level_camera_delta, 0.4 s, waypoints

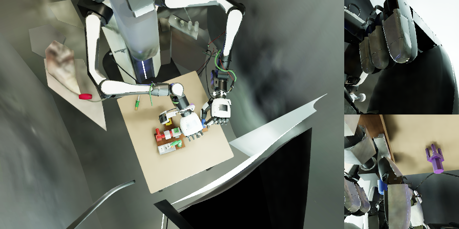R 109 1412 348, 64 75 17, -29 3 96, 24, tips 43 98 65, 46 48 71, 22 75 5, 35 74 -9, 46 75 -28. L 153 1394 372, -87 36 -34, 25 -29 -92, 16, tips 39 -95 71, 39 -51 72, 22 -73 14, 36 -74 -2, 51 -73 -16. Camera 1452, 0 96 28, 100 0 0

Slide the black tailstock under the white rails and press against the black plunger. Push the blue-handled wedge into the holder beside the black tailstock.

R500500500500500500484t500500500 L501503495513500504484t500500500i500500500m500500500
